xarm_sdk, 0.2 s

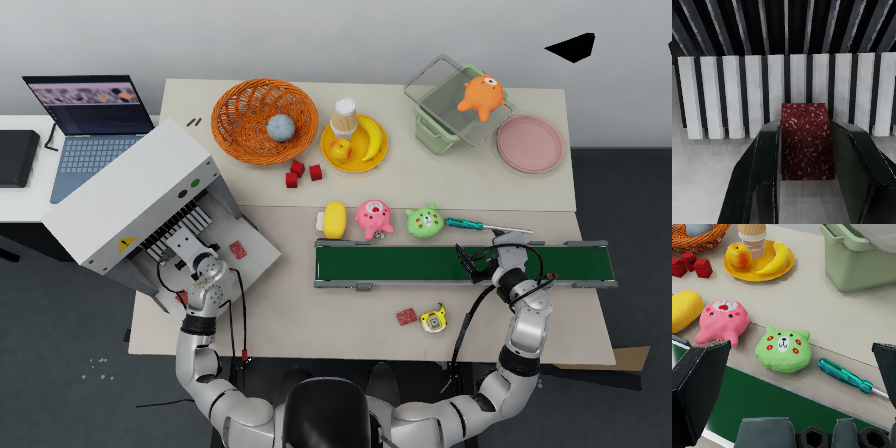R 351 -292 226, 84 34 -43, 38 -93 -1, 82. L 380 344 112, 59 63 -51, 73 -69 -2, 25. Camera 79 -5 1034, 36 0 -93, 0 -100 0
right.set_servo_cartesian([350.9, -292.5, 225.6, -179.2, -64.5, 21.5])
right.set_gripper_position(850)
left.set_servo_cartesian([380.2, 344.3, 111.7, -178.3, -59.3, 45.0])
left.set_gripper_position(264)

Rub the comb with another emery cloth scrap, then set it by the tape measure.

right.set_servo_cartesian([350.8, -292.5, 225.5, -179.0, -64.6, 21.2])
left.set_servo_cartesian([387.2, 338.2, 115.7, -178.4, -59.5, 45.1])
left.set_gripper_position(0)
